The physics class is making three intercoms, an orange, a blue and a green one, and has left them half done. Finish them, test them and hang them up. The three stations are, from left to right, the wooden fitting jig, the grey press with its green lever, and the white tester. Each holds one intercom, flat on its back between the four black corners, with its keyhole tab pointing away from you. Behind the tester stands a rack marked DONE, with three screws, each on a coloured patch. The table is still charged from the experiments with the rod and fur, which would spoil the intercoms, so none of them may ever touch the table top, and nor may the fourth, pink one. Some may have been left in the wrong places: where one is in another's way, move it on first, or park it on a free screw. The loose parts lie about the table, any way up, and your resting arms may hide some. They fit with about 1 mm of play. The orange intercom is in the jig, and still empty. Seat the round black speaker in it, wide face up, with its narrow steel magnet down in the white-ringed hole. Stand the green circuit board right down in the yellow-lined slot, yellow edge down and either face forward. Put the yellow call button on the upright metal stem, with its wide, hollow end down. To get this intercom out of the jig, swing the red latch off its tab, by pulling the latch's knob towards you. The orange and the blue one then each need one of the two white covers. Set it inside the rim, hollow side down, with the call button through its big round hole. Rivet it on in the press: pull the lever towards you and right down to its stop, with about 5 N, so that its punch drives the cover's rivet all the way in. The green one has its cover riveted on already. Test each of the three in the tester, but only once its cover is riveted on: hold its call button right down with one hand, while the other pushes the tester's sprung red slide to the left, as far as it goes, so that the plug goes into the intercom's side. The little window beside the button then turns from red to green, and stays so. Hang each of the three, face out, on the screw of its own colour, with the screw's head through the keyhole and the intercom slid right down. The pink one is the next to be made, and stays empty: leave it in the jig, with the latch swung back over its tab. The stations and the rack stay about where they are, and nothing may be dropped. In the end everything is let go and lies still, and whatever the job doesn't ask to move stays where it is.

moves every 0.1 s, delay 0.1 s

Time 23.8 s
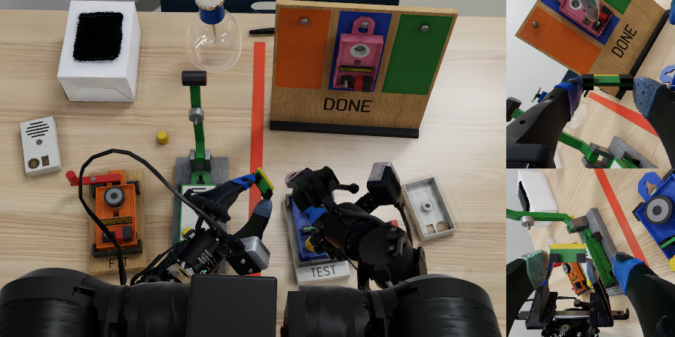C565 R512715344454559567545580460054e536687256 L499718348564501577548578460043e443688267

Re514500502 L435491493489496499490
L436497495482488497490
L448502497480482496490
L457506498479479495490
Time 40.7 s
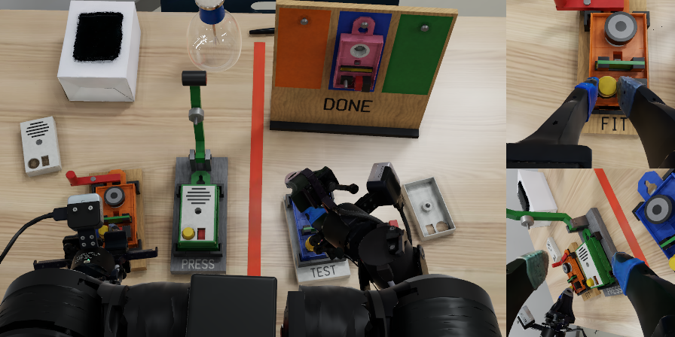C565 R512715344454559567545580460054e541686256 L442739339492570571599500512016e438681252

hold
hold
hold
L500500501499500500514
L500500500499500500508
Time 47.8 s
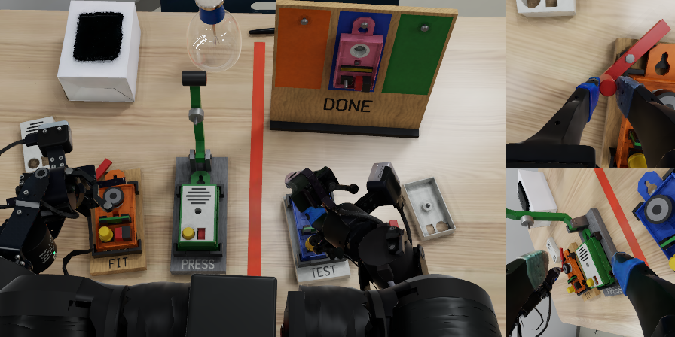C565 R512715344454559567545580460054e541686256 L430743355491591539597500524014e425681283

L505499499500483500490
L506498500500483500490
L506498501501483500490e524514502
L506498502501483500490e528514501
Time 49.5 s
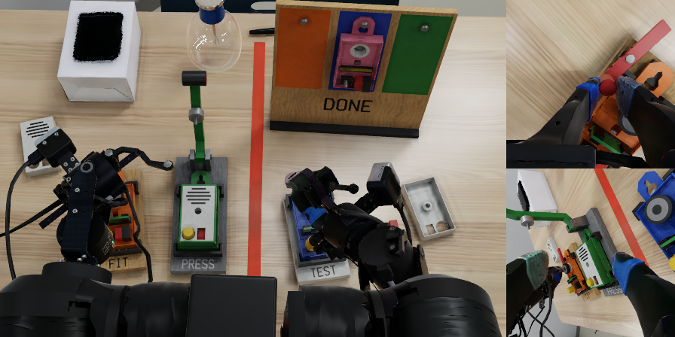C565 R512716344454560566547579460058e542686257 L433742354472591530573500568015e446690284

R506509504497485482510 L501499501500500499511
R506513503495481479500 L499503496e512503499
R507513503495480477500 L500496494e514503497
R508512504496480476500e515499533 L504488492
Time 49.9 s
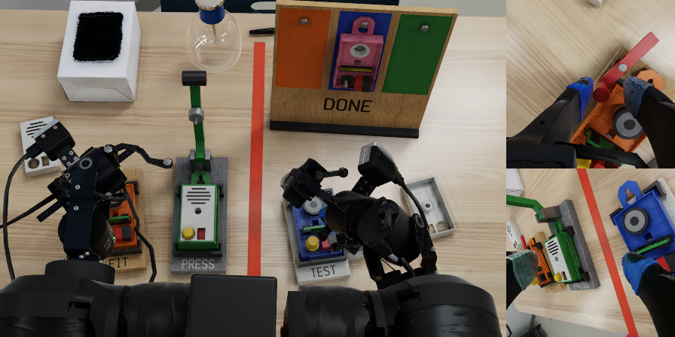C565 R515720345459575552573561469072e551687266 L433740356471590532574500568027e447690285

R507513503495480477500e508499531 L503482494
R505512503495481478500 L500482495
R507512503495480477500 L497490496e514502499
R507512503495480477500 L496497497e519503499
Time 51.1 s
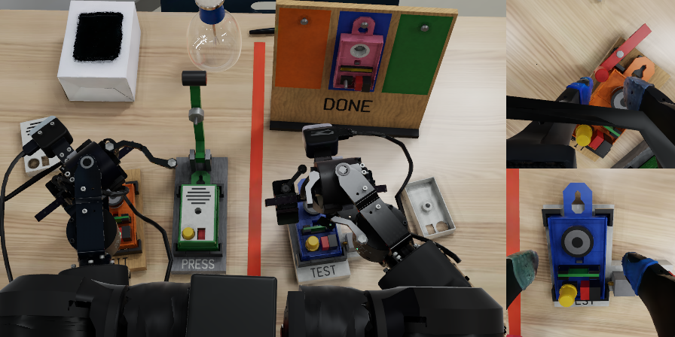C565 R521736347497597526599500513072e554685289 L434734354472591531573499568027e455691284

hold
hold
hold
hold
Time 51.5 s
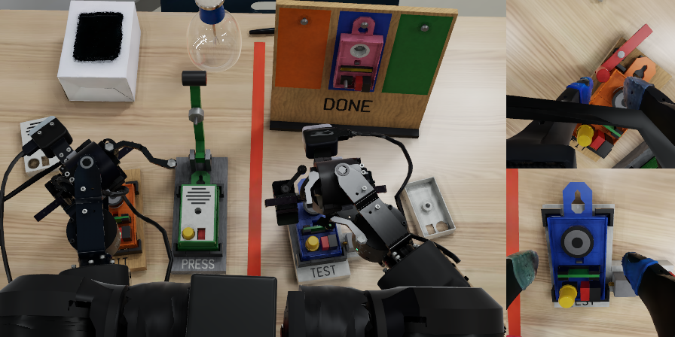C565 R521736347497597526599500513072e554685289 L434734353472591531573500568027e455691284

hold
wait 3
R499507500
R497512500
R497514499
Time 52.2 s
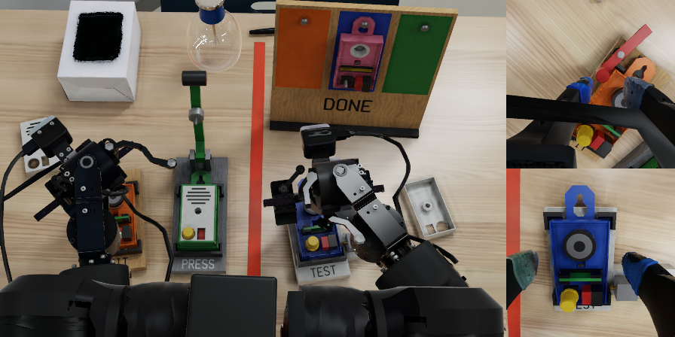C565 R520737348496596527599500513072e553685290 L434734354472591531573500568027e455691284

R498511498
R499509498
R499509498
R499509498
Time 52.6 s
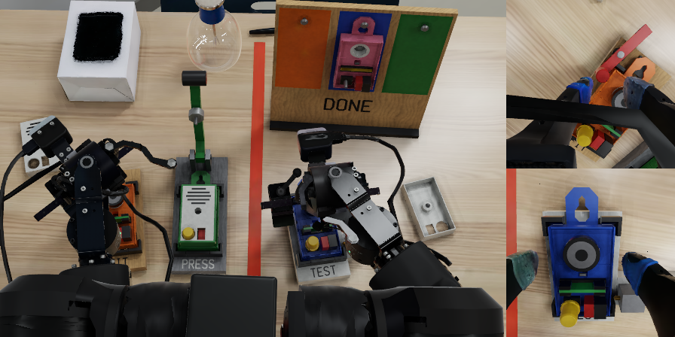C565 R520741348497596527599500513072e552686290 L434734354472591531573500568027e455691284

R500509497
R500509497
R500508497
R500505497499499500460
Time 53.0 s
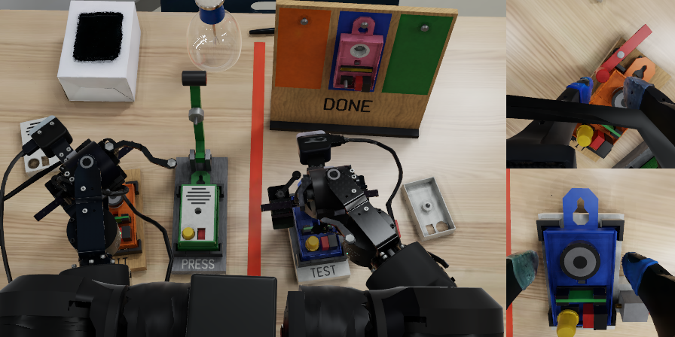C565 R520744349497596527599499513072e551686290 L434734354472591531573500568027e455691284

R499503497499499500460
R499502497499500500460e496502496
R499502497499500500460
R498502496499500501460
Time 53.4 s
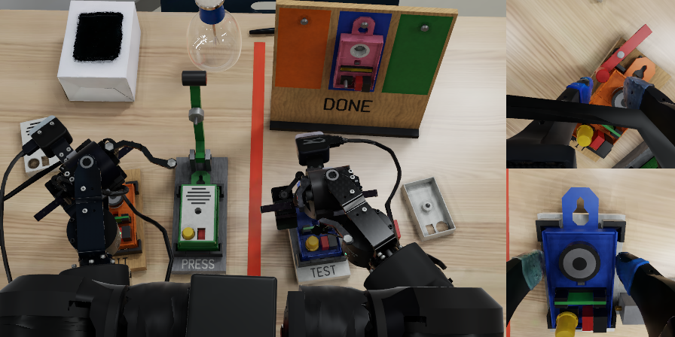C565 R520744349497596527599499515060e550686290 L434734354472591531573500568027e455691284

R500502497
R500502497
R500502497
R500502497
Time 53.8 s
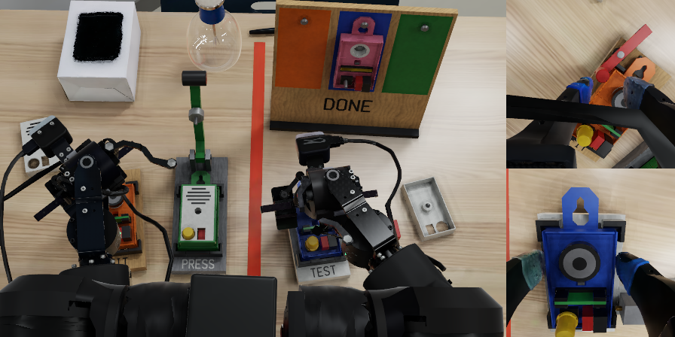C565 R520744349497596527599499514060e550687289 L434734354472591531573500568027e455691284

R500501497
R500502497
R500502497
R500501498
R500501498
R500501498
R502491499
R503481500
R502467504504501501490
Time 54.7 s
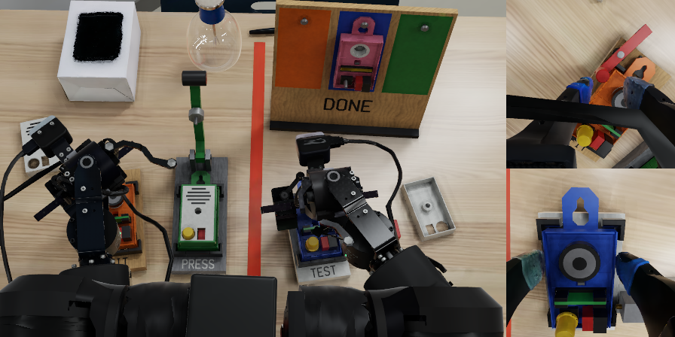C565 R520743348497596527599499515060e550687288 L434734354472591531573500568027e455691284

R501458510511502501490
R498458525523503501490
R497462535532505501490
R495466535534505501490e487508479
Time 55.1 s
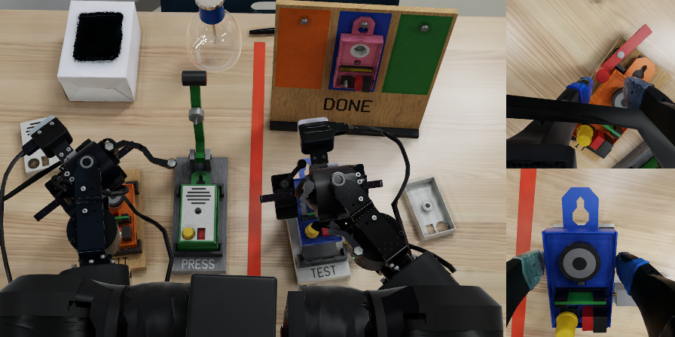C565 R519732351496592539599499513060e553686287 L434734354472591531573500568027e455691284

R493467533533505502490e480509479
R491466532532505504490
R495466533533505502490
R499466534533506501490
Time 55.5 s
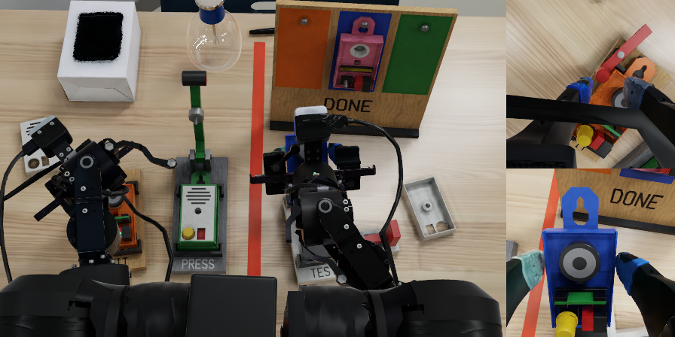C565 R516718365498560580600496506060e547689279 L434734354472591531573500568027e455691284

R500467533532506501490e474505498
R500467533533506501490e472504505
R498467533533505501490
R498471532528504500490
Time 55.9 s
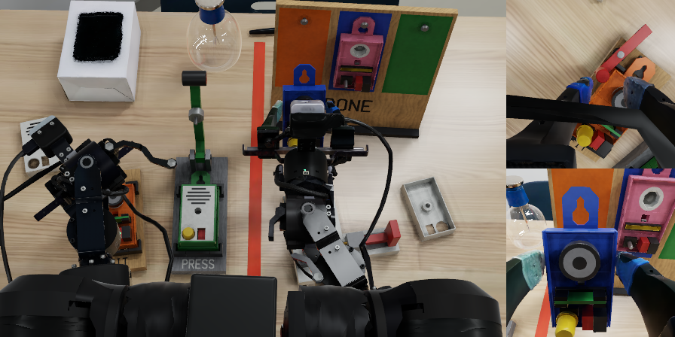C565 R515707376503523597600497498060e539690277 L434734354472591531573500568027e455691284

R500472531525504500490
R501481528516503500490
R502491525507502500490
R502492518503501500490
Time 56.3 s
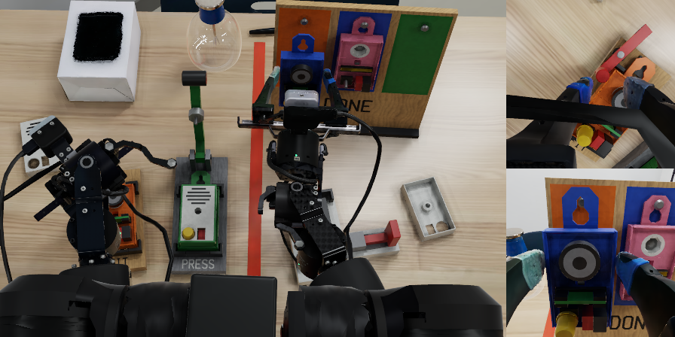C565 R514701387507492599600499493060e532689287 L434734354472591531573500568027e455691284

R501490513503501500490
R501489508503500500490e505497510
R501489506503500500490e506498508
R500487505504500498490
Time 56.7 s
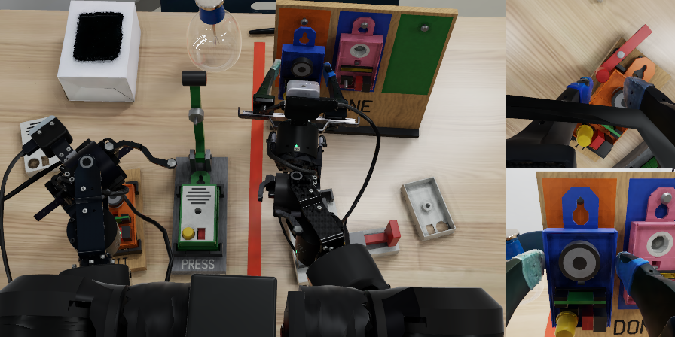C565 R514703390508494599600501492060e531688291 L434734354472591531573500568027e455691284

R501486505504501499490
R501487505504501499490
R501487505504500499490
R501490503503500499490
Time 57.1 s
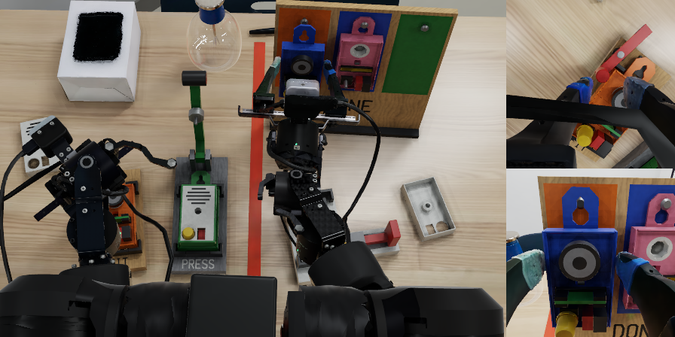C565 R514701390508492599600500492060e532688292 L434734354472591531573500568027e455691284

R501495501
R501498501
hold
hold
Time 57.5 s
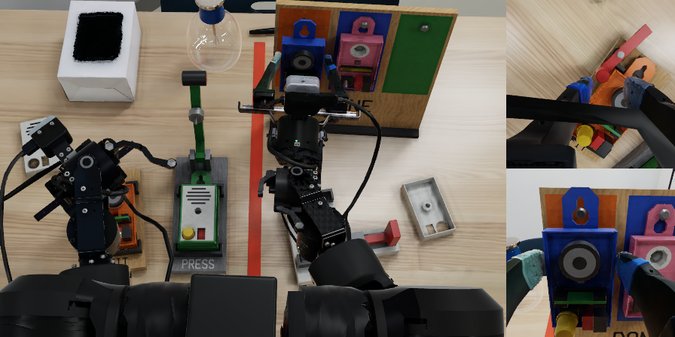C565 R514699391507490599600500493060e532688292 L434734354472591531573500568027e455691284

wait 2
R499500503
R499500505500500501490
R499500507
R498501506
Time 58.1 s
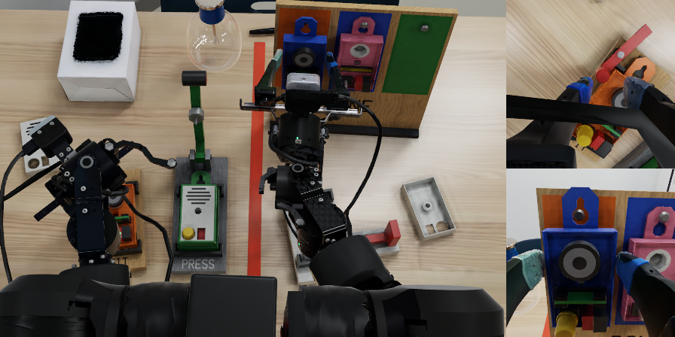C565 R515699392508489599600499492060e532688294 L434734354472591531573500568027e455691284

R498501506
R499501506e503497509
R499501506e503496509
R497500506
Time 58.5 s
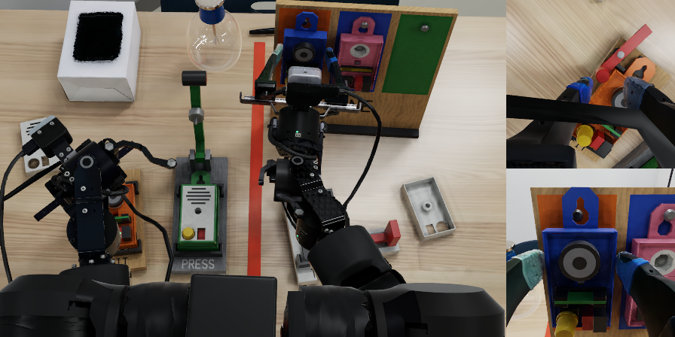C565 R515700395508490599600501492060e532687296 L434734354472591531573500568027e455691284

R499502506
R500502506
R499500504
R499500501
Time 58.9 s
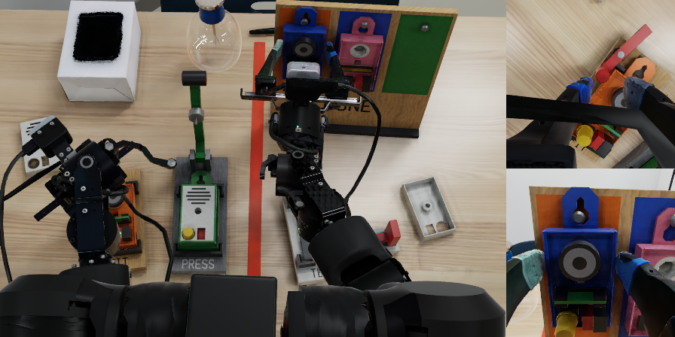C565 R515700397508489599600499492060e532685299 L434734354472591531573500568027e455691284

R498500500
R498500500
R498500500
R498500500
R498500500
R500500500
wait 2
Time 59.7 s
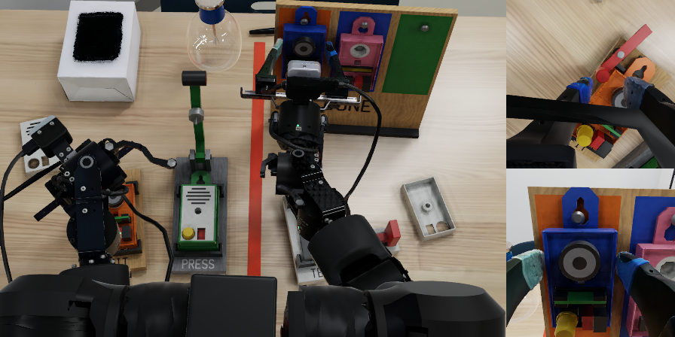C565 R515700397507490599600500492060e532685299 L434734354472591531573500568027e455691284

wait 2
R501503499
R500505499
R500507499
R499507499
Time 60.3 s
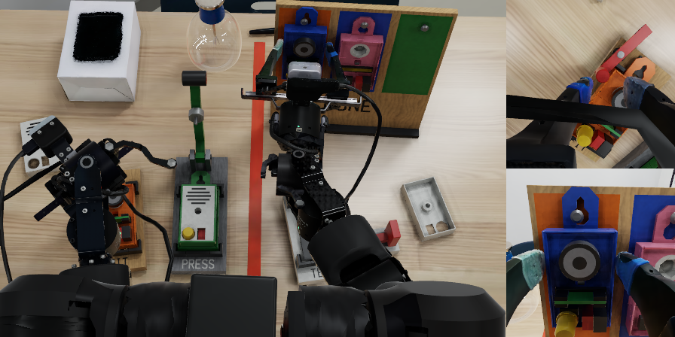C565 R515700397508489599600500492060e531685299 L434734354472591531573500568027e455691284

R500506499
R500507499
R501507500
R501506500
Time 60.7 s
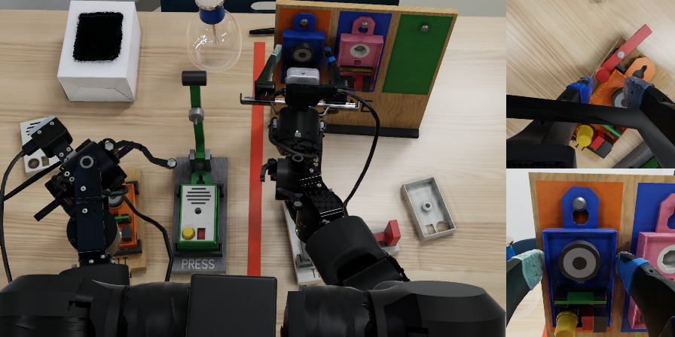C565 R515703396507489599600500493060e530685300 L434734354472591531573500568027e455691284

R501505500
R501503500e503498504
R501503500e504499503
R501502500
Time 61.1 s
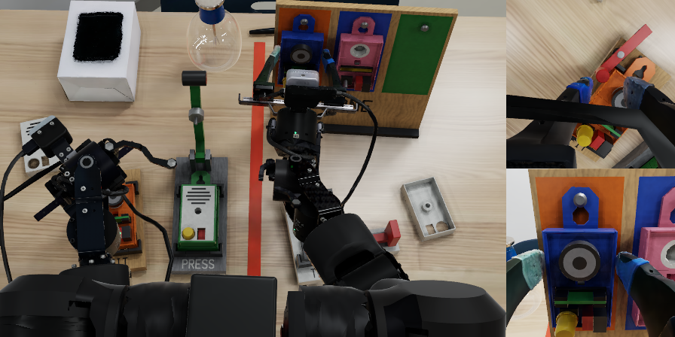C565 R514703396508489599600502493060e530685301 L434734354472591531573500568027e455691284

R502503500
R502503500
R501502500
R501502500
R501502500
R501502500
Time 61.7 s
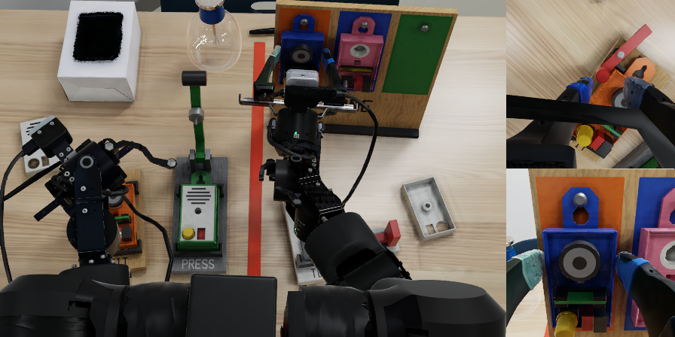C565 R515703396507488599600501493060e531684301 L434734354472591531573500568027e455691284

R501502500
hold
R501501500499501500514 L514498496503507501540
R501501500499501500512 L529496492506514503540
R500501500500500500510 L546497484508521503532
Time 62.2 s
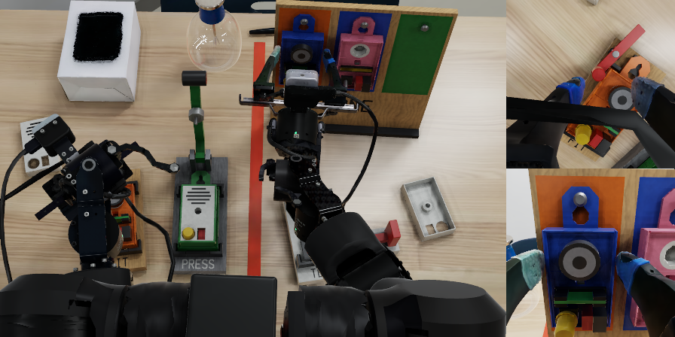C565 R515704396508489599600500492065e531684301 L437732354472589536577498564050e456691281

R499498499 L554498479509525503513
R499499486 L558503476510526504500
R499500473 L559509474509526504500e492491457
R507505460500496505500 L556516473507525504500e485490466
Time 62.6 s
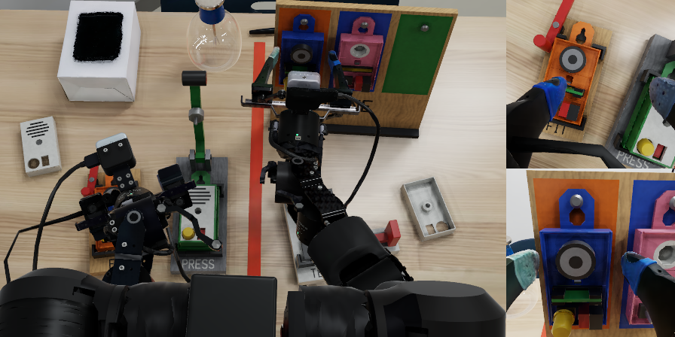C565 R515703394508488599600500492070e533686298 L458730349483580558594496533072e459690265

R516507455500492510500 L548518475508525505500
R527507469500489513500 L534517480505519504500
R532506484500487514500e536497482 L524515484502513503500
R523500495501493508500 L510510494502506502500
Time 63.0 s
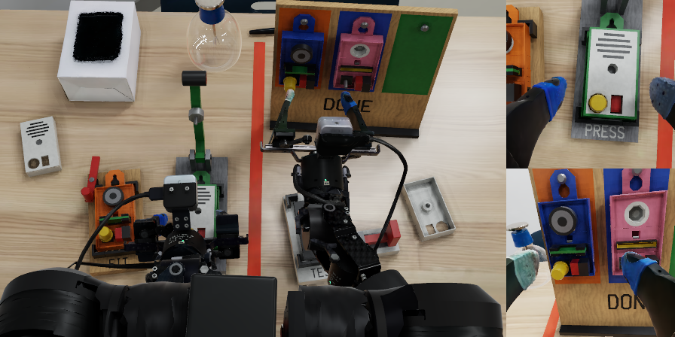C565 R522707380496490599599515505070e543689284 L476735342499572569600498504072e455687256

R508499497 L502508499e489501505
R496500498 L499505499e490501505
R497501498 L498501501
R497501498
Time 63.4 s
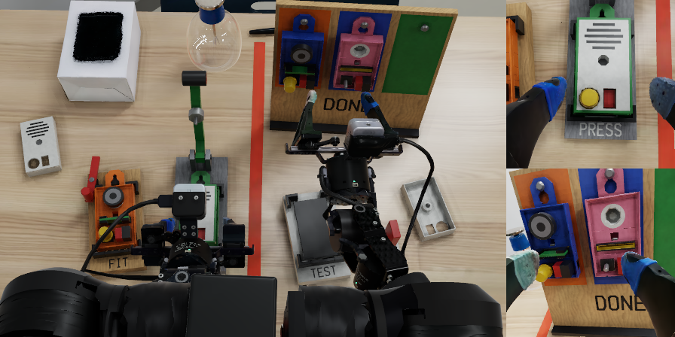C565 R527707380494489599598518508070e548688283 L477737341501571570600499500072e453687257

R497501498
R498501499
hold
hold
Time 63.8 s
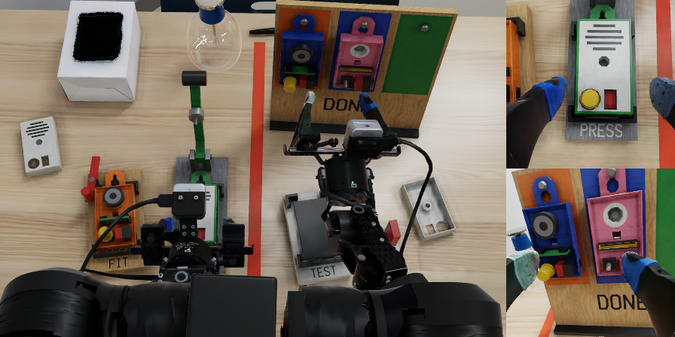C565 R527707379493489599598519508070e548688283 L477737341500571570600499500072e453687257

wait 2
L500507503
L499513505
L499514505
L500508504
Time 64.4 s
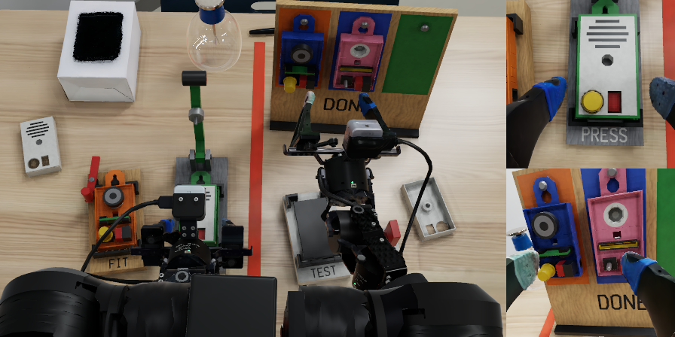C565 R526707379493489599598519509070e548688283 L477741342500571570600500500072e453688258

L501506503
L502506503e497502507
L502507503e496502508
L501506504
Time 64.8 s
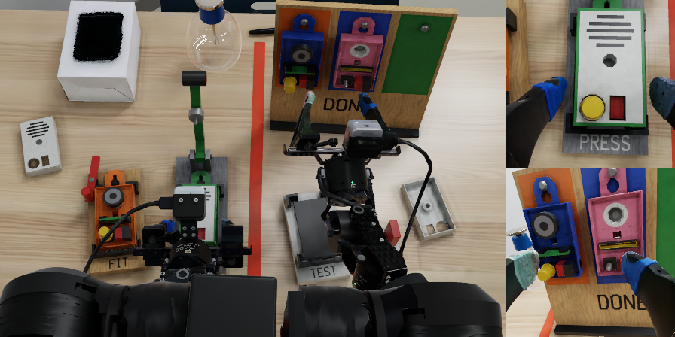C565 R526707379493489599598519509070e548688283 L477744343500571570600499501072e453689260

L499507504
L500506503
L501503502500500500460
L502500501500500499460
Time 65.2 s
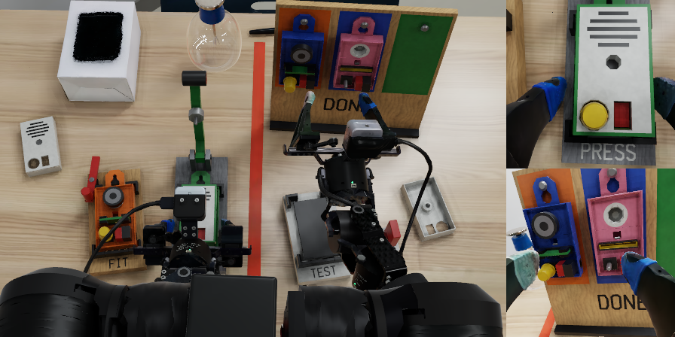C565 R526707379493489599598519509070e548688283 L477746344500571570600500500066e452689262

L500500500500499499460
L500500500500500500460
L500500500500500500460
hold
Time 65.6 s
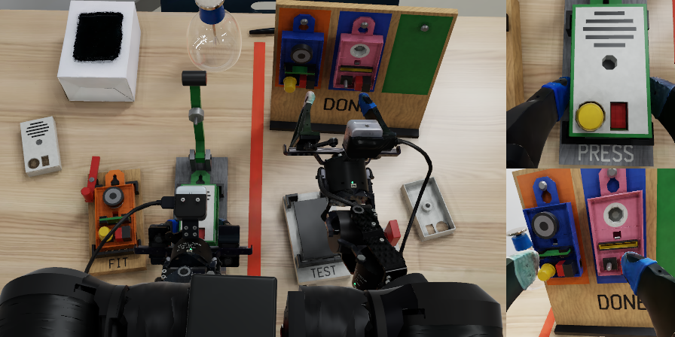C565 R526707379493489599598519509070e549688282 L477746344500571570600499500060e452689262

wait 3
R516498503494501499509 L500490498
R532495506488502499509 L499480497
R528474499486496506506 L495464499501498503490
R511457491486488515500 L490455501502497508490
R489453485488484520500 L485447516505495514490
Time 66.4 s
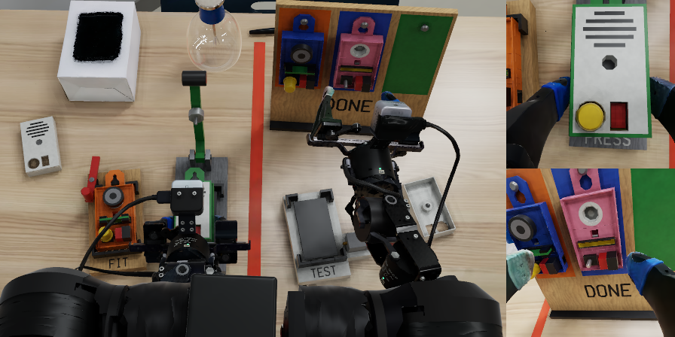C565 R534706380492507599597524506079e556686280 L476740343497573568600501502060e451689260

R480458484488485521500 L478444529506493519490
R473468484485486522500 L479439538510497522490e511508528
R472473485484488521500 L483435541514502523490e510506528
R473477487483490520500 L494443535516510520490
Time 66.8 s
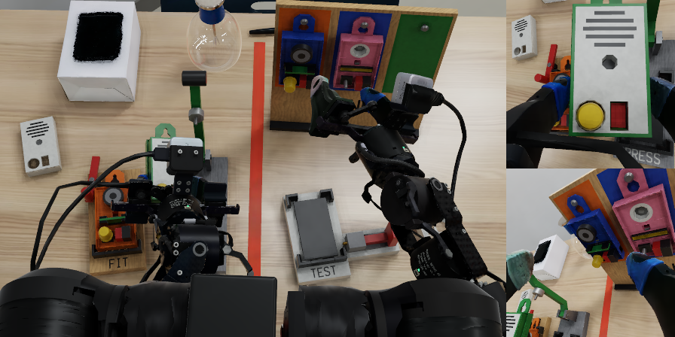C565 R524691372463523590578561516080e564682276 L466717352473563573595531509060e451690268

R471477488482491521500e482511508 L499448533518517520490
R472479491484492519500e475514510 L503454527518521520490
R473479493485493520500 L505458523519522520490
R479489503491496513500 L507462518520523519490
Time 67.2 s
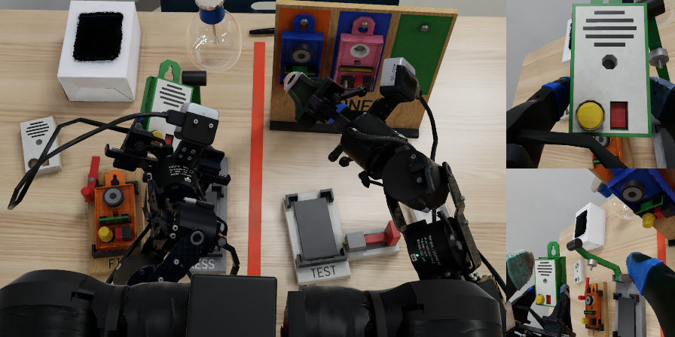C565 R512685367444533576555583505080e559685279 L467699364479537590584554497060e446690274

R482498511496498506500e475508516 L508466515520523518490
R488504511498499502500e475508511 L514473511521521518490
R493500508 L521478509522520518490
R500498506 L539496509518516518490
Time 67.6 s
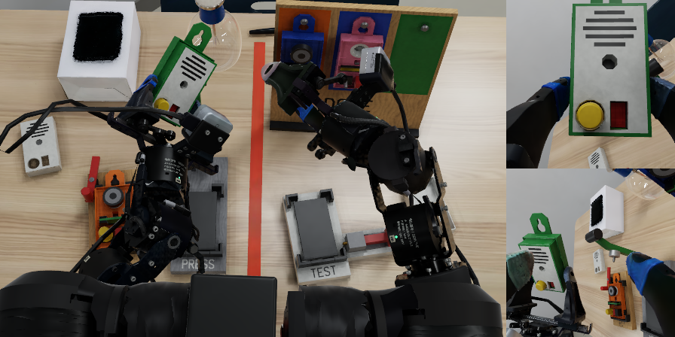C565 R505684368438533571547588501080e551687283 L473686370504507600567574492060e436687278

R501498504 L553506511516512517490
R501498502e484504501 L556510510511510511490
R501498502e480505500 L548506509509507507490
R500496502 L526499506506503503490e522505507
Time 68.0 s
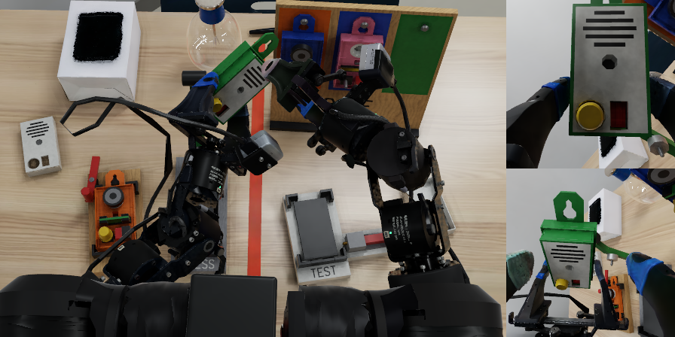C565 R505684370438533572548588502080e548688284 L491690373520492598548587497060e440688284

R502499501 L511495502503502500490e511503500
L501495500
L500498500
L501498500
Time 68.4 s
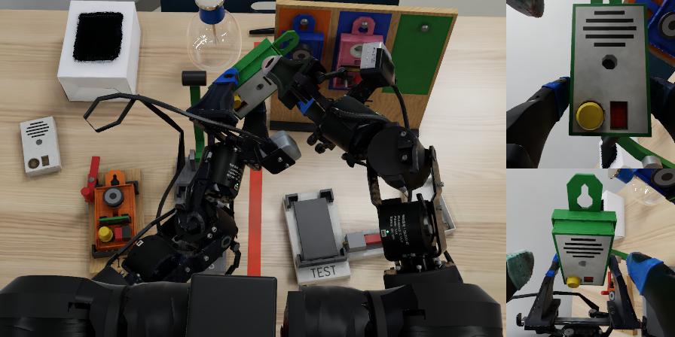C565 R505683370438532572547588502080e546689284 L495690374523489597547588499060e445690285

L501498500
hold
hold
hold
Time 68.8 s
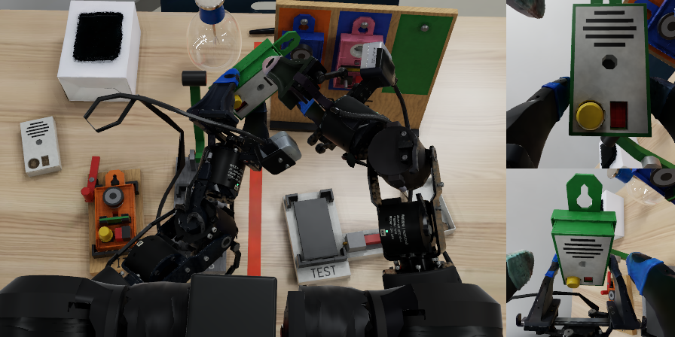C565 R505683370438532572547588502080e546689284 L495690374523489597547588499060e445690285

hold
R495503505499500501500
R492506508498501501500
R491506509
R492503507
